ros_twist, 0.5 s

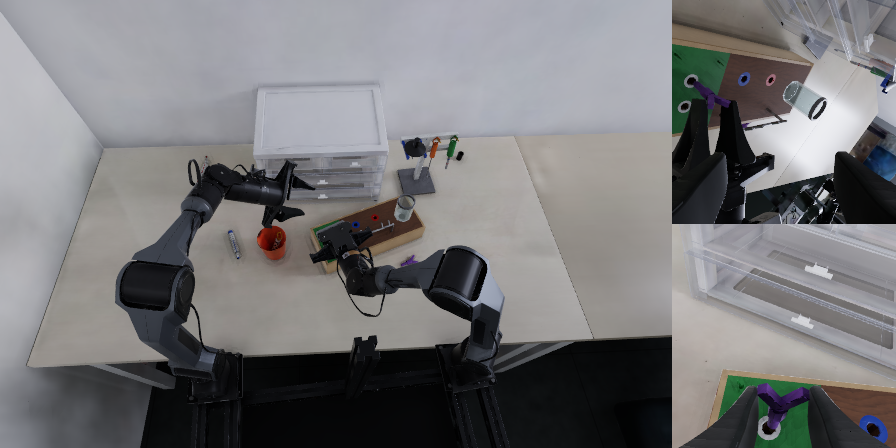R 326 6 110, 85 26 -45, 36 -92 14, 27. L 346 75 232, 20 -76 -61, 57 -42 71, 60. Camera -159 30 990, 50 -3 -87, -5 -100 1

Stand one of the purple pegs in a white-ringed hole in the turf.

right_twist: {linear: {x: -0.001, y: 0.003, z: -0.009}, angular: {x: 0.00, y: 0.00, z: 0.00}}
right_gripper: {position: 0.022}
left_twist: {linear: {x: 0.000, y: 0.000, z: 0.000}, angular: {x: 0.00, y: 0.00, z: 0.00}}
left_gripper: {position: 0.060}
